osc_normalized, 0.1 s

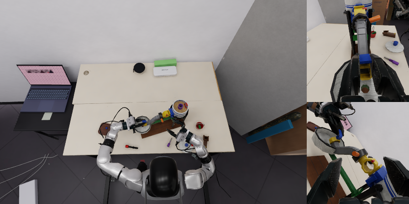R 292 -58 238, 56 83 -2, 62 -40 68, 69. L 333 104 193, 27 -94 -21, -96 -26 -6, 16. Camera 20 39 1116, 44 0 -90, -2 -100 -1

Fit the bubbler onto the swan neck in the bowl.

[0.000, 0.000, 0.000, 0.000, 0.000, 0.000, -0.72, 0.000, -0.007, -0.001, 0.000, 0.000, 0.000, 0.99]
